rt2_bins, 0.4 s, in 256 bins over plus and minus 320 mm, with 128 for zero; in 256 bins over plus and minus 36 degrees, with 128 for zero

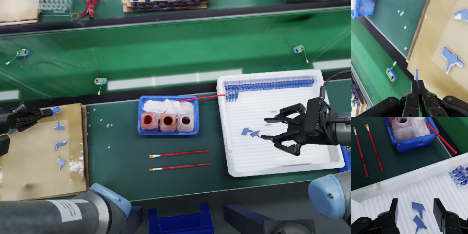R 349 -214 152, 19 62 -77, 96 -29 0, 48. L 426 470 86, 40 -62 -67, -38 56 -74, 3. Camera 213 61 756, 28 -1 -96, -1 -100 1

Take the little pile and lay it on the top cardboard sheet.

0 128 128 128 128 128 128 116 112 147 119 124 124 140 255
